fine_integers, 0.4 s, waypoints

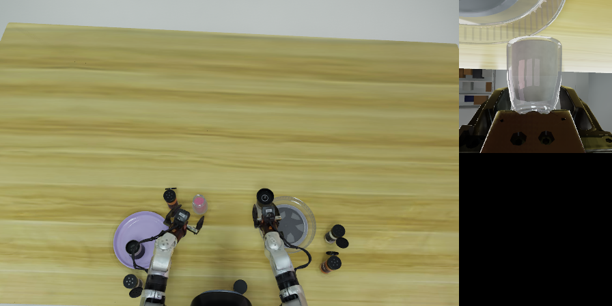R 384 -117 99, 89 15 -42, -17 98 -2, 50. L 351 119 89, 80 -35 -48, 40 92 -1, 78. Camera 21 -2 1218, 44 0 -90, 5 -100 2
38419,-11744,9865,-1852,20020,945,4955,35102,11941,8884,4239,20434,-2603,7814

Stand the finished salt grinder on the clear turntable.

38220,-15650,9149,-244,19708,111,668,35096,11935,8874,4227,20454,-2615,7864
